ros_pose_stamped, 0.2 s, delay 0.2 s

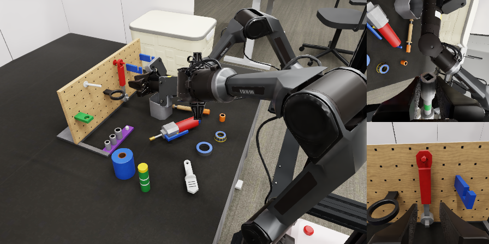R 524 -95 130, 98 -3 -17, -4 -100 -3, 32. L 245 22 242, 20 -82 -54, 23 -50 84, 22. Camera 50 620 639, 29 -71 -64, -93 -38 1
right_pose: {position: {x: 0.5244, y: -0.0950, z: 0.1298}, orientation: {x: -0.764, y: 0.025, z: -0.644, w: 0.000}}
right_gripper: {position: 0.0324}
left_pose: {position: {x: 0.2448, y: 0.0220, z: 0.2422}, orientation: {x: 0.866, y: 0.149, z: 0.034, w: 0.477}}
left_gripper: {position: 0.0219}

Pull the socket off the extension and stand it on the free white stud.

right_pose: {position: {x: 0.4874, y: -0.0970, z: 0.1988}, orientation: {x: -0.810, y: 0.153, z: -0.529, w: 0.204}}
right_gripper: {position: 0.0498}
left_pose: {position: {x: 0.3010, y: 0.0302, z: 0.2225}, orientation: {x: 0.819, y: 0.332, z: 0.131, w: 0.450}}
left_gripper: {position: 0.0000}
